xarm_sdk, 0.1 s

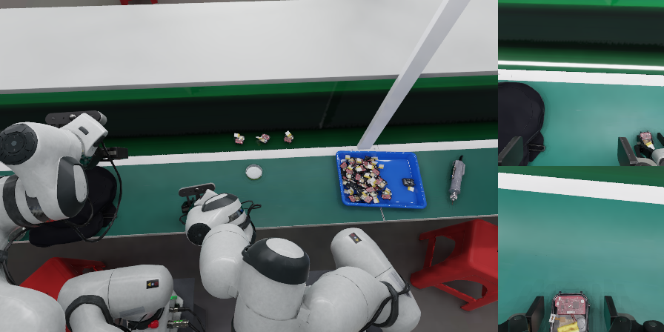R 364 155 19, 63 10 -77, 15 -99 0, 62. L 347 371 386, 46 2 -89, 4 -100 0, 90. Camera -99 6 1113, 48 -3 -88, -6 -100 1
right.set_servo_cartesian([363.6, 155.3, 19.4, -180.0, -39.8, 8.5])
right.set_gripper_position(585)
left.set_servo_cartesian([347.1, 371.1, 386.5, 180.0, -27.5, 2.1])
left.set_gripper_position(850)

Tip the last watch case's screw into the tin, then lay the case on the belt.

right.set_servo_cartesian([367.1, 160.5, 15.9, -180.2, -39.9, 9.1])
right.set_gripper_position(584)
